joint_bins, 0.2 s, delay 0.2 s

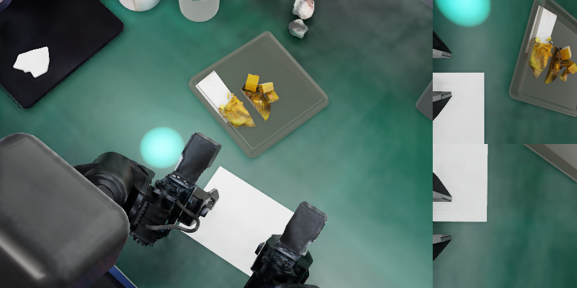R joints -1 -44 38 -118 -78 40 -55, 350 -170 44, 51 6 -86, 10 -99 0, 39. L joints 2 15 -41 -111 66 39 75, 331 27 47, 52 5 -86, 10 -99 1, 40. Camera 89 -216 1227, 26 22 -94, 64 -77 0

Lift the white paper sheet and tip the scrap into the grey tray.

145 107 117 110 130 114 134 144 138 142 128 105 121 123 129 144
